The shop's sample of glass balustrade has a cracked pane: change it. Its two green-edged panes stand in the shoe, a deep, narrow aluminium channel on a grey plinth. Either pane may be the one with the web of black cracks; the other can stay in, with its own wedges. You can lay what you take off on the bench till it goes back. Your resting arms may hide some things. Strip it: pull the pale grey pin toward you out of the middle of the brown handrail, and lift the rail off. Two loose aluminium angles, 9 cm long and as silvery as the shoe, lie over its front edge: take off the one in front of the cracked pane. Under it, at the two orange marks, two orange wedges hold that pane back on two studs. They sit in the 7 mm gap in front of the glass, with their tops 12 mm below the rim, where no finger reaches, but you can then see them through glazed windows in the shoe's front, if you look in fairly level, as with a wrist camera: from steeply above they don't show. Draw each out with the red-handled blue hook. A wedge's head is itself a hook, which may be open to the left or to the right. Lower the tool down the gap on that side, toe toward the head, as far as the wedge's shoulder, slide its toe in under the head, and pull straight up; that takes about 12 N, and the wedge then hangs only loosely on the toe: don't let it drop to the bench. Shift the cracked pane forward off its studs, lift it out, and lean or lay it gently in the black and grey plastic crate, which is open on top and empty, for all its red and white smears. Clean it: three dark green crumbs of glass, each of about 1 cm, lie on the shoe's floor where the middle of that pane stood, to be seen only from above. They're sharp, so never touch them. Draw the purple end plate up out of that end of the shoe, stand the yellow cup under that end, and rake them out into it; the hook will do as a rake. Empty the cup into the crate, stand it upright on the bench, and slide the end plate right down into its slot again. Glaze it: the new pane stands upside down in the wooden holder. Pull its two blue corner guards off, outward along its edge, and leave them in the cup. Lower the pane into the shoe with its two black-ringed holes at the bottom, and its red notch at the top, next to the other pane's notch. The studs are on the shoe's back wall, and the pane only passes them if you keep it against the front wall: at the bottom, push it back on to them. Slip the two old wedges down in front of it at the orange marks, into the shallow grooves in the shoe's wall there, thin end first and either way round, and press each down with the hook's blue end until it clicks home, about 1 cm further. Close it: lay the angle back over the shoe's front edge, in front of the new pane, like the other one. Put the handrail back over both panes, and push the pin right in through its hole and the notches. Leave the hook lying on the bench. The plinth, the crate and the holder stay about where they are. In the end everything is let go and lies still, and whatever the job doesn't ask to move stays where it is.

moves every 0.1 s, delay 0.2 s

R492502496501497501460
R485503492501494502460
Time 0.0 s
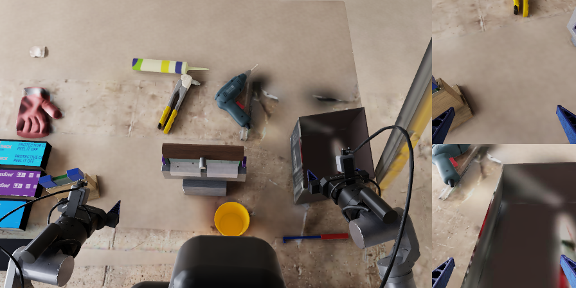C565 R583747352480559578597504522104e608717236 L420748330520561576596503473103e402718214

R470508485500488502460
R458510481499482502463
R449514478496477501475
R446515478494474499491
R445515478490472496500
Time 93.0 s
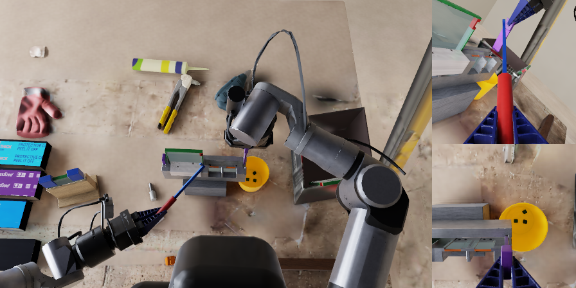C565 R523727359500598521600500497010e574661308 L463740314585504552546446430016e378682251

L456543474510504515490
L457545473509503515490
L460545472509504516490
Re498493499 L461546472509504517490
Re498493499 L466545474509504516490
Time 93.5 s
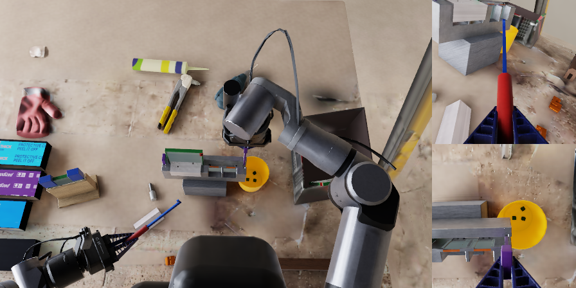C565 R522728359501598520600500496010e571661308 L441763300586520548551477417016e378684246

R501500502 L471544475508504516490
L482538485506503512490
L491533492503502507490
L496522498502501503490
L498514500
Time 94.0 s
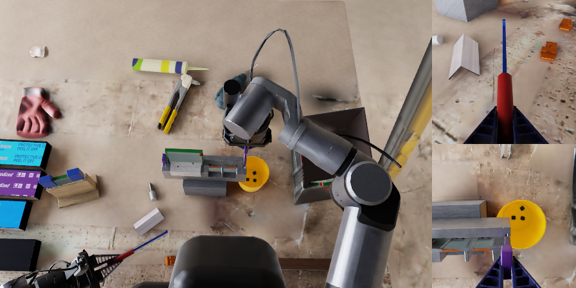C565 R523728359501598519600500496010e571659308 L429784290582534546548500413016e380693243

L500506500500500500520e502505506
L500502499499500500520e500500506
L500501498499500500516
hold
hold
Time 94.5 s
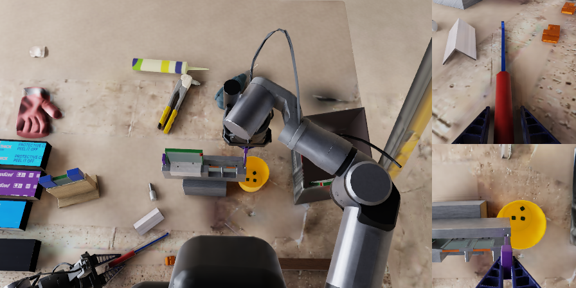C565 R523728359501598520600500496010e570659308 L429788290582534546548501412034e381697244

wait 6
R500503499499500500508
R500507498498500500500
R500509498
R500509499
R500506500
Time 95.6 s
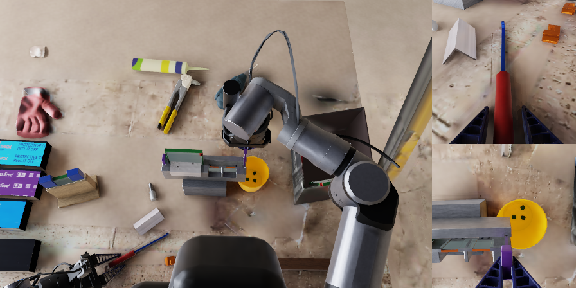C565 R522730359501598518600500496010e570660308 L429788290582534546549500413035e381697244

R501503502
R500501500503500499500
R500500497506501499500
R500500495508500500500
R500501495508499500500
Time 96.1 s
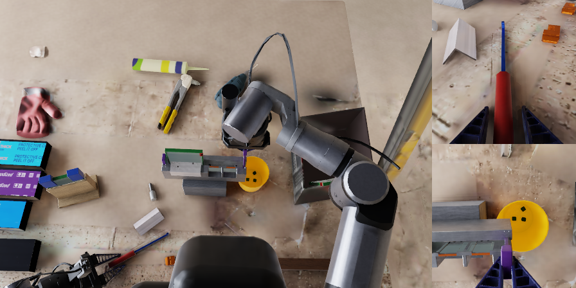C565 R522731358502598522600499495010e572661308 L429788290582534546549500413035e381697244

R500502495507499499500
R500503494507499499500
R500503494507500500500
R500503494506500500500
R500502496503499500500
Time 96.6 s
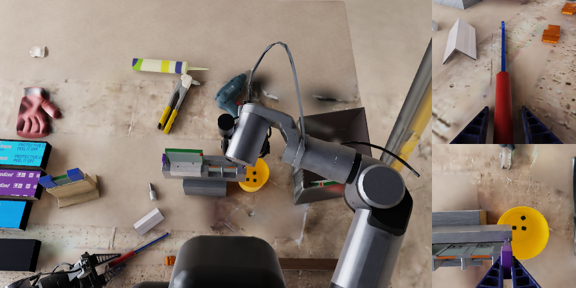C565 R522732356502593536600499495010e577660306 L429788290582534546549500413035e381697244

R500501498
hold
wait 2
R501505499502500500500
R501510499504500500500
R501517499
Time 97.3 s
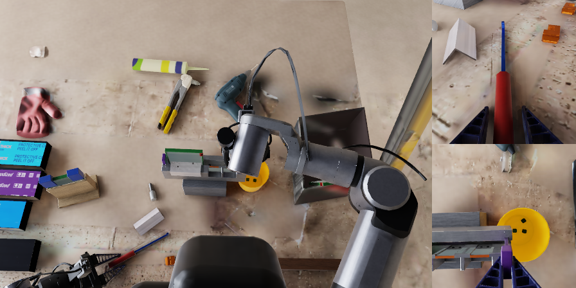C565 R522733355502592539600500496010e579661306 L429788290582534546549500413035e381697244

R501521499
R501521499
R500520499
R500515500
R500512500
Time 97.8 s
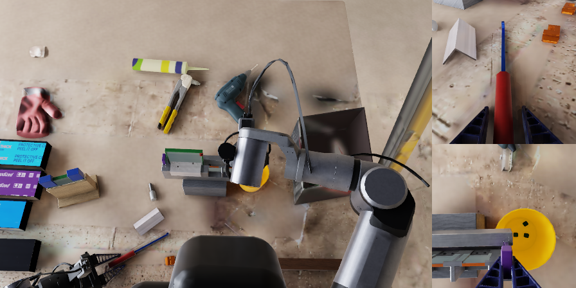C565 R522743355502591541600500496010e580664306 L429788290582534546549500413035e381697244

R500506500500501500521
R501502500500501500521
R500500501500500500511
hold
hold
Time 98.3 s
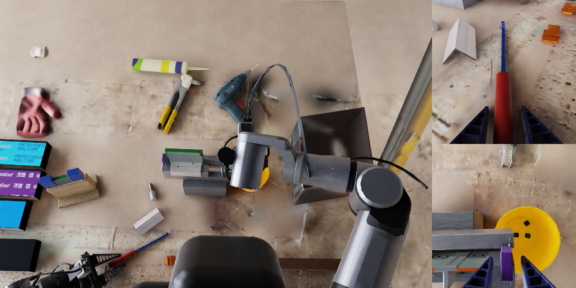C565 R522746355502591541600500496030e580666306 L429788290582534546549500413035e381696244

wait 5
R500490495 L496489498
R500480490 L492478496
R504472493500491503500 L492470496495506509509
R508471496498482506500 L494466495490512517509
R517484504498480506500 L498464501495513523505
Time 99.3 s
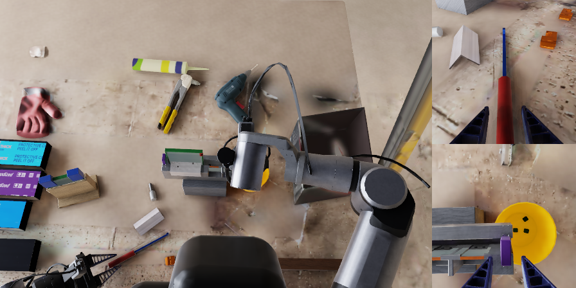C565 R523738352495592539600503507030e585664303 L425779288580545539544500410040e380680246

R522497509499478505500 L501468504501512528500
R532517512500478502500 L502470508506509526500
R536531516502479500500 L502473509510506522500
R532542512499481500500e514528491 L499477508511503518500
R526545510496484501500e506531497 L498480509511502515500
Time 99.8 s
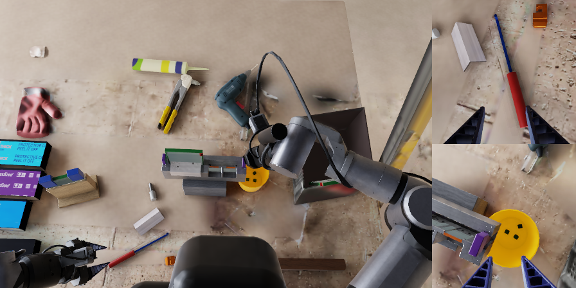C565 R534741357476591533588506546030e597666297 L422765291558575532525521405043e382648251

R515542510495486503500 L494481513511501515500
R511538511495488504500 L493479516511500514500
R505528509497492503500 L490477521510499513500
R502520506498497502500 L487475526509499512500
R499508503 L480473536505498510500
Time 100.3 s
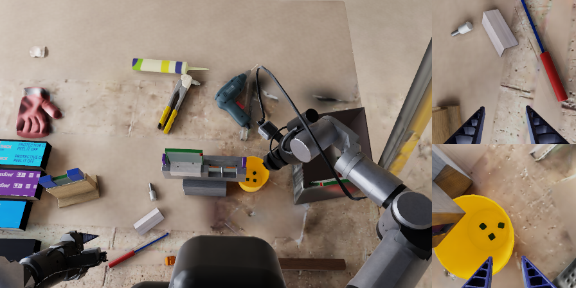C565 R542763362465592518572514568030e598679297 L416753300533581548513546412043e389634243

R501502502 L474471544500496509500
L466473551495496508500
L463477551489495504500e483525506
L463478557485495500500e477536524
L462475563486495499500e479541543
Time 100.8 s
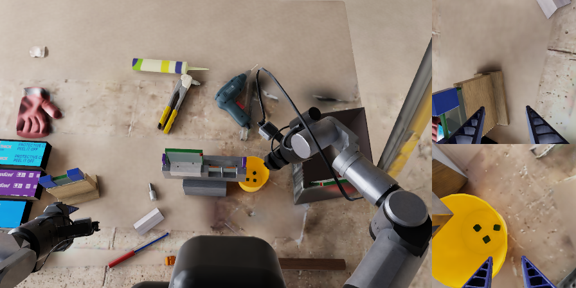C565 R542764362464592518572515568030e596681297 L402744317518588543514541410043e389636242

L463485552486494499500
L467493542487494498500
L474501533487494498500
L478504528487493498500
L488507517489495498500
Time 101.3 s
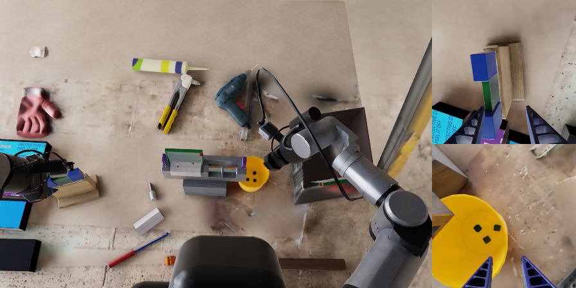C565 R542764362464592518572515568030e596681297 L385740339518597518523513404043e382656262

L495507511492496498500
L497505504496498499500
L499501502
hold
hold
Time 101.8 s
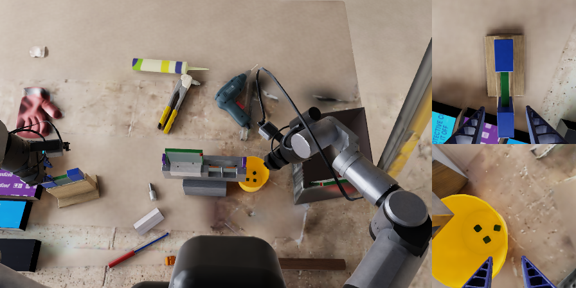C565 R542764362464592518572515568030e596682298 L382742344520598506528500404043e386668278

hold
R496510503 L502511501
R491520506 L504522501
R492523504 L507530500
R495521503 L507530500499501500500
R499512502 L506525500
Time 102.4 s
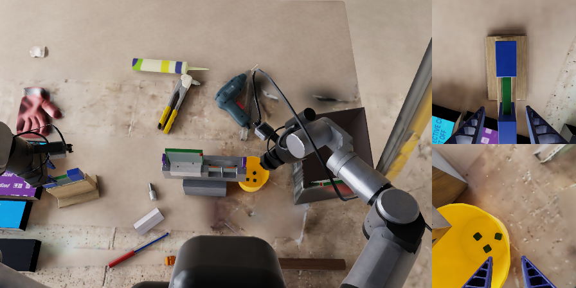C565 R539770364463591518571515569030e593684299 L383750345520598507528501404043e386670278

R501505500 L504520500
R502502501500500499470 L501511500500500500460
R502502501500500499470 L499504499499500500460
R502501500500500499485 L499501500500500500471
R502501500500500499495 L500500500500500500490
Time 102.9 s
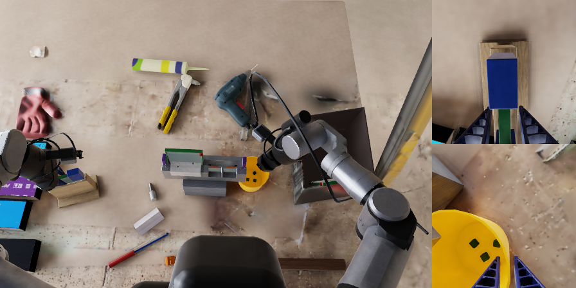C565 R538773365464592517571515568006e591686300 L385758345520598506527500404010e387673279

R502501500500500500495 L500500500500500500490
R501501500500500500495 L501500500500500500490
L501500500
L500500501
hold
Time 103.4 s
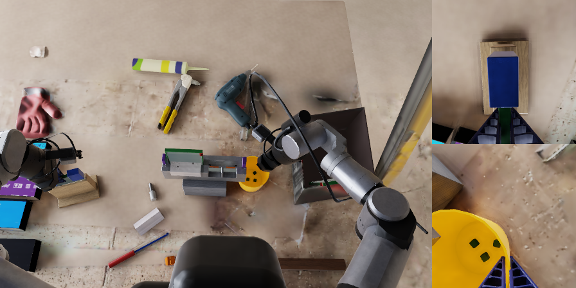C565 R538773365464592517571515569006e590686300 L385758345520598506527500404010e387673279

hold
hold
hold
R510500498 L500495500
R519499496 L500490500
R526494495 L500484500
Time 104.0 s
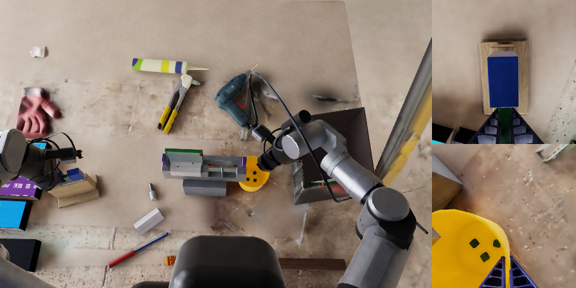C565 R539773365464592517571515569006e592686299 L385758345520598506527500404010e387673279

R524489495 L500481501
R512466498 L501474501
R502446499 L501469502
R504434508507499498495 L501468502
R515436511512500495495 L501468502
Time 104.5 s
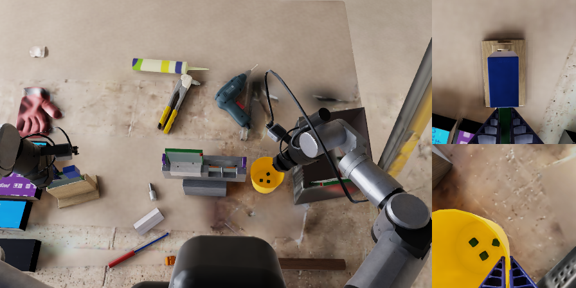C565 R549761363465592517572515568006e600680294 L385747344520598505527499404010e387669279

R530445517521499492495e527477475 L500468501e502482499
R539453523528496489495e530483466 L500468502e503482500
R546465524529494488495 L498469501
R548472526530493488495 L500471501
R554482524528493486495 L499475501
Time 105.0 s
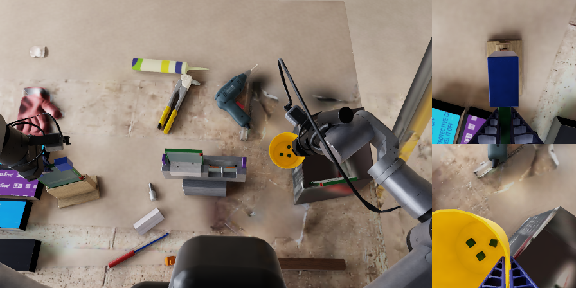C565 R566734374477582553569475568006e611668283 L385732345520598505527499404010e388661279

R557488522527493484495 L499478500
R559496519522496483495 L498487500
R559501516517498482495 L498495500
R558503507511502479495
R559502497506507476495
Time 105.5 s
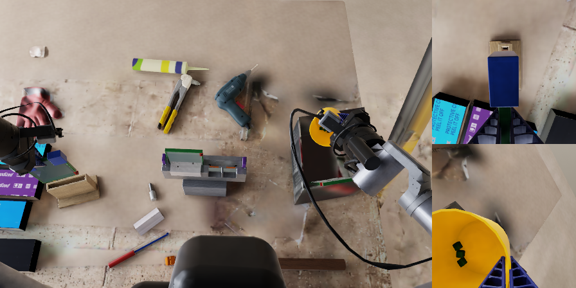C565 R596728388491554584547428552006e620667269 L385724345520598505527500404010e389656279

R529499489510505481495
R499493487513501490495e506519484
R484495482516499490495e505526483 Le502493500
R488493486514500492495 Le503492500
R486497483515499491495 L498500500
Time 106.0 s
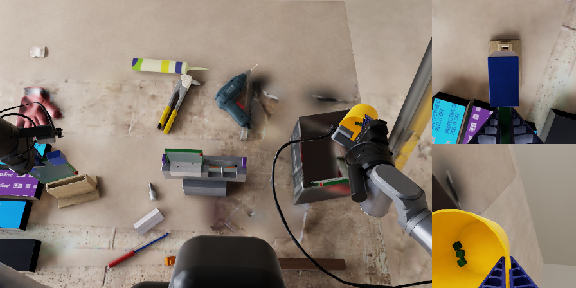C565 R610725384513533594524407529006e622676263 L386724345521598505527500404010e389656279

R490493488514500492495
R488500483516500491495
R492493488514500492495
R491505482515500491495
R493497488514500491495
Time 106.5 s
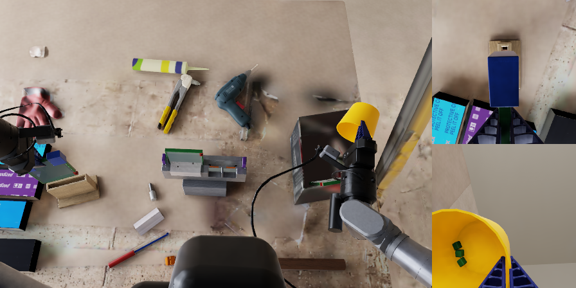C565 R605724376515506599509401504006e620691258 L385724345520598506527500404010e390654279

R491510482515501491495e485541492
R489498480524500486495
R489511477521501487495 Le503495501
R495506485515502490495 Le503494501
R496504492510501493495
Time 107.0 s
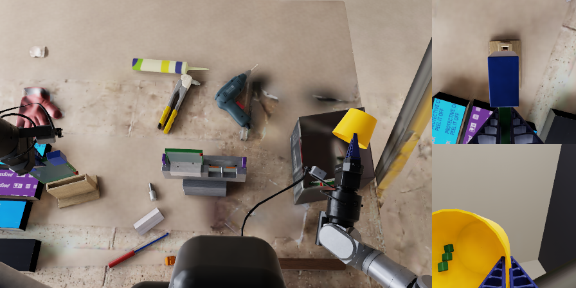C565 R598723366511465593488407466006e614708256 L385724345521598506527500404010e390654279

R499498497505500496495
hold
R500497500
R500498500
R500498500
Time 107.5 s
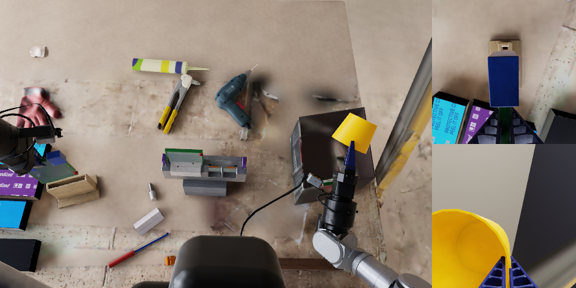C565 R597725364509457590483410459006e609714257 L385724345520598506527500404010e390652279

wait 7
R503499505496500503495
R505498509491500506495
R509495516484500511495
R511494521478499515495
R510491524475498517495
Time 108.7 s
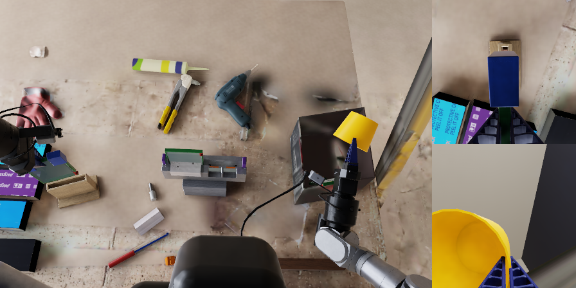C565 R601726368514473595490404474006e613707256 L385724345520598506527500404010e390652279

R510493525474499517495
R508495525476499516495
R503494517486498510495
R505496516487498509495
R505503512487499508495
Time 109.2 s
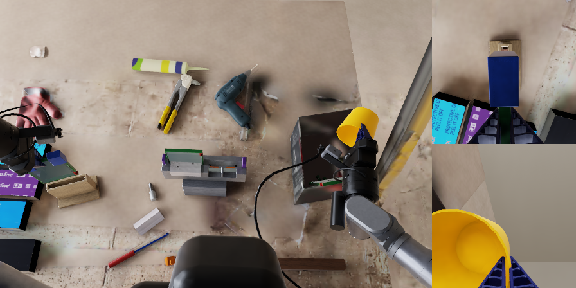C565 R607725379514519597517403516006e622685259 L385724345520598506527500404010e390652279

R509496516488500508495
R505504511489500508495
R509498515490501507495
R506504512489500508495
R485490492496501510495
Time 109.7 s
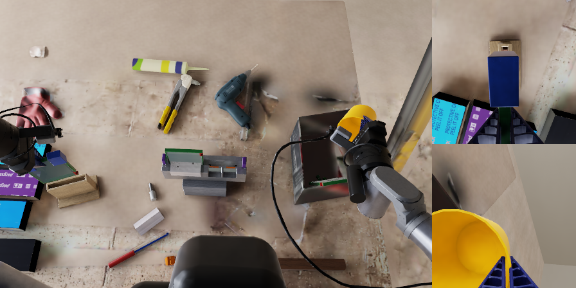C565 R609730385508547588532415542006e622673262 L385724345520598506527500404010e390652279

R463488468498503514495
R448493459496501516495
R449494459495502517495
R449499460492504519495
R448504461490504521495
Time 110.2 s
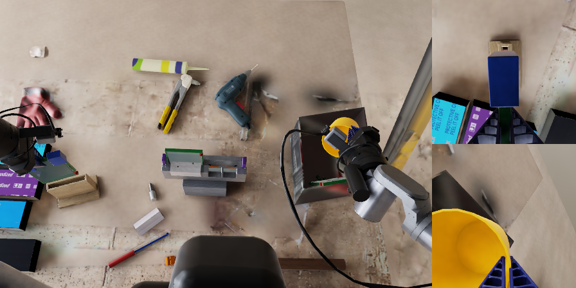C565 R594726371500555583555430546006e622664260 L385724345520598506527500404010e390652279

R449509464489506523495
R450514465487508523495
R451521467485510523495
R451526469484511522495
R455532470483513519495e497541519
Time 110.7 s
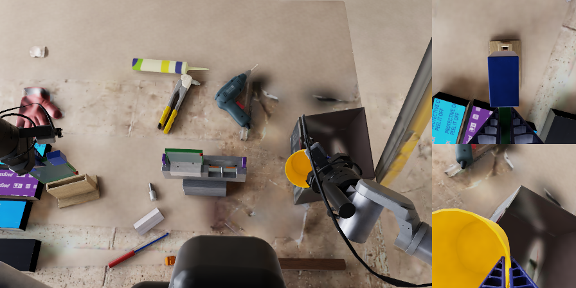C565 R568734350485571569584472547006e622665260 L385724345520598506527500404010e390652279

R457535471483514517495e494547521
R459540471483515514495
R461543472483515510495
R466542476484514507495
R473541480486513504495
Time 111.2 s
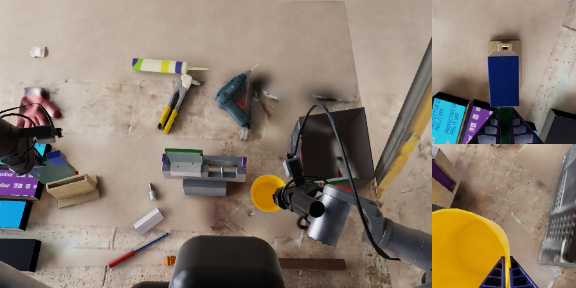C565 R547754333480585548597510524006e617684271 L385724345520598506527500404010e390652279

R483536488491509501495
R491532494494505500495
R497523498497503500495
R499516499e496513495
R498507500500500501525e498509495
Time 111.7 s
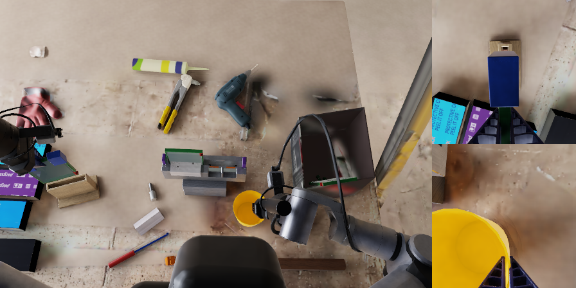C565 R540771327484592537599514508006e609699277 L385724345520598506527500404010e390652279

R498502500500501501525
R499501500500501501517
hold
hold
hold
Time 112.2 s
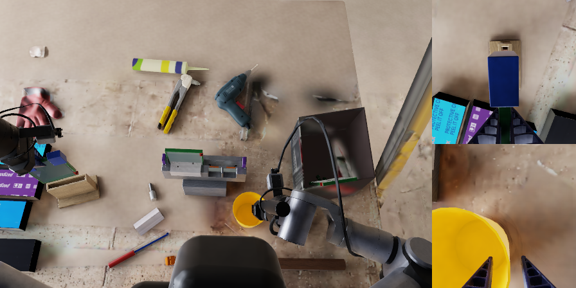C565 R539773327483592537599515507030e609701276 L385724345520598506527500404010e390652278

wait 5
R502490497 L509500501502500499490
R503480492 L517501502505500497490
R496465492505494504516 L535500500504501493490
R488455494510489509516 L550500499502502490490
R474453501513481513509 L559499497499503489490
R461454508515475515500 L559498494496503488490
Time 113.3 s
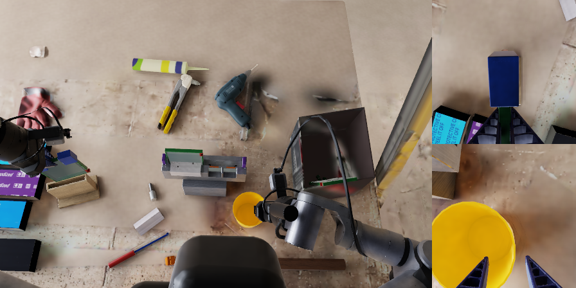C565 R538759325474587542597521515045e613695274 L399724346529595510527502404010e389652276

R458454514513474512500 L561497492493503487490
R458455515511473508500e494496514 L561497491491503487490
R457453519511472506500e487499526 L560496488491504487490
R456454516510471505500 L559495487491505486490
R456452515509469502500 L559495485492505485490
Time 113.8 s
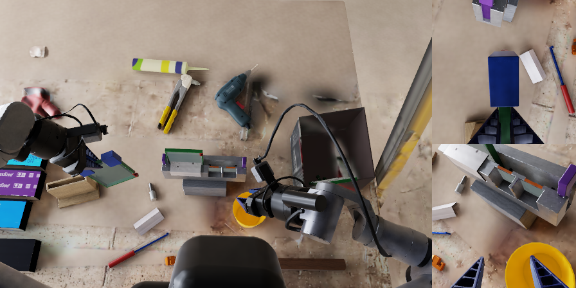C565 R513733330434568532565529570046e611687278 L435722341554584496519483403010e391653280

R457453512507468499500 L558494484494504485490
R458453510507470500500 L557493483498504484490
R460455506506472500500 L556493482501504483490
R467463502505477501500 L545494484504503485490
R473469500503482503500 L535494487506502487490
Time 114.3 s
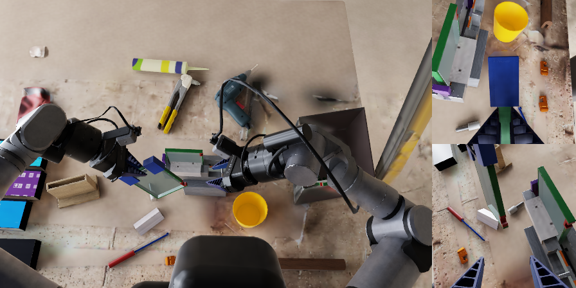C565 R491710334424565500516518597046e595683297 L465719334575565488505476403010e392655283

R482480499501488503500 L522495491506501490490
R488486499501492503500 L513497493505500493490
R495493498501496501500 L505498497503499497490
R498497498 L502499498
Re497503501
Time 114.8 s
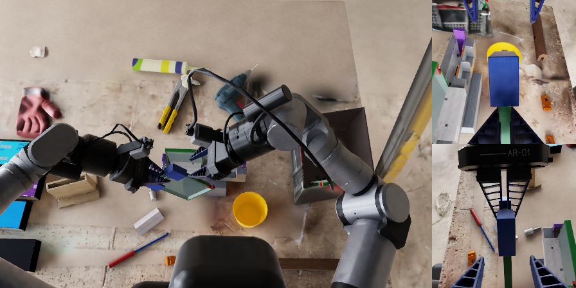C565 R485702334423563489499515599046e584680305 L474717331583555492502484401010e390657280

hold
R499500498
hold
hold
hold
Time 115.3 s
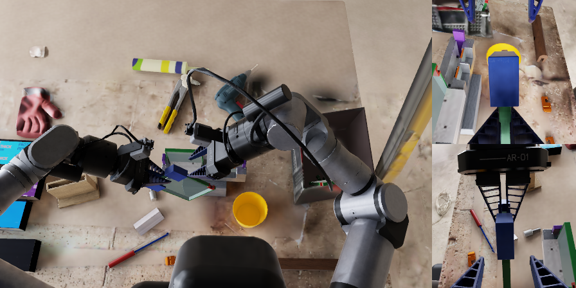C565 R485702333423563489499515599046e583681305 L474717331583555493502484401010e390657280

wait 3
R494505499500499501500
R488511498
R484516497499500501500
R483516497
R486513497
R488510498
R494506499500500501460
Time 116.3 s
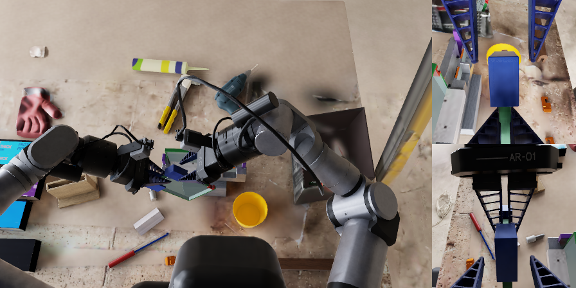C565 R477708332422561489498515599046e580685305 L474717331583555493502484401010e389657280

R498503499500500501460
R500501500500500500469
R501500500500500500481
R501500500500500500481
R500500500500500500481
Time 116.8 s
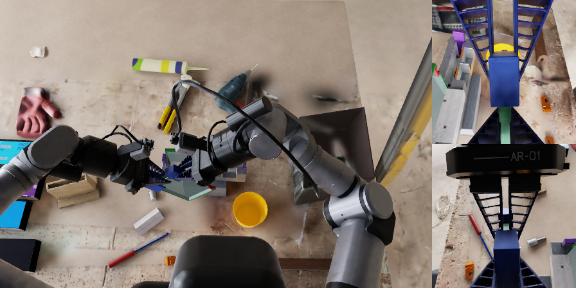C565 R476709332422561488498516599020e579685305 L474717331583555492502484401010e389657280

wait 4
R504497501
R507494501
R514488502
R520483504
R526486502500503496490
R530491499501506493490
R536512491502512487490
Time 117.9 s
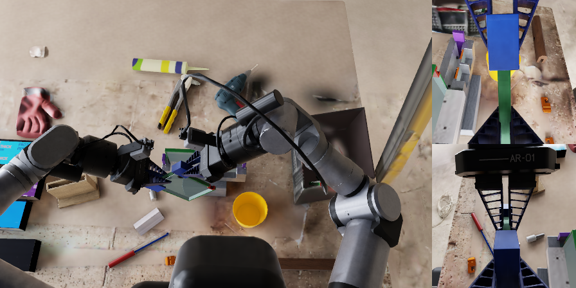C565 R485704333424564491501516599020e586682303 L474717331583555493502484401010e389657280

R541531485502517483490
R542544480501516483490
R542547481500516484490
R542550484499514484490
R542550486499512485490e515511485
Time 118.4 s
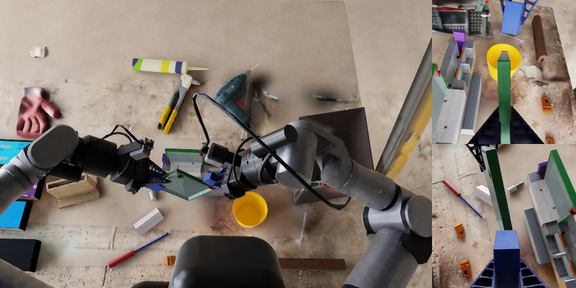C565 R505719327443581511533510594020e597679297 L474717331583555493502484401010e389657280

R542551489497510486490e511516487
R540552490496508486490
R536555493496505486490
R532557493495503486490
R518551497496502490490
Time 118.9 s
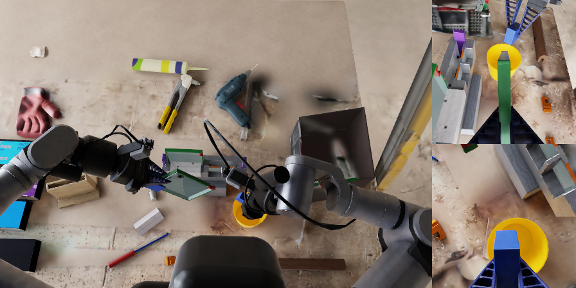C565 R527749323472595515550501587020e603685291 L474717331583555493502484401010e389657280

R505545500497501494490
R497541502
R494539503
R493537503
R493537503e489525496
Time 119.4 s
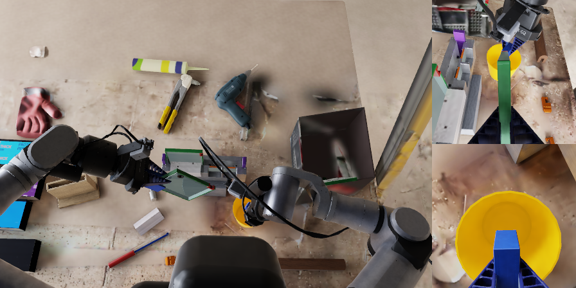C565 R529769324479597513551499586020e599694291 L474717331583555493502484401010e389657280

R495530503e491522496
R496523501
R499511502500500500514
R500504499500500500513
R500501501500500500510
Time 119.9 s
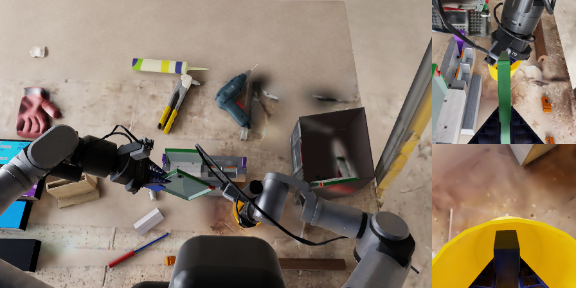C565 R526782325479597513551500586022e595703290 L474717331583555493502484401010e389657280

hold
hold
hold
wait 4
R503489498 L501499502495497498490
R505477496 L503498503490493496490
